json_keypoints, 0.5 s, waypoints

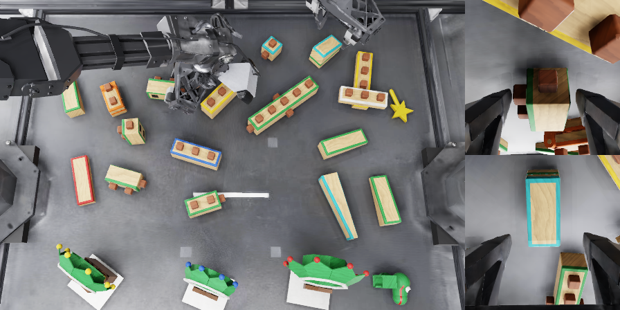R 311 -202 87, -1 -1 -100, -72 -69 1, 56. L 221 119 24, 5 49 -87, -99 13 1, 52. Camera -156 -1 806, 29 0 -96, 0 -100 0
{"right": {"points": [312.2, -201.1, 206.6, 338.9, -175.6, 86.3, 284.0, -228.1, 86.9]}, "left": {"points": [214.2, 59.7, 127.6, 185.2, 123.7, 23.9, 256.4, 114.3, 23.1]}}

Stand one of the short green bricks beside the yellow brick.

{"right": {"points": [310.6, -201.7, 205.6, 337.1, -176.1, 85.1, 281.6, -229.2, 86.2]}, "left": {"points": [215.8, 61.2, 122.0, 206.7, 123.4, 18.7, 236.4, 119.7, 18.2]}}
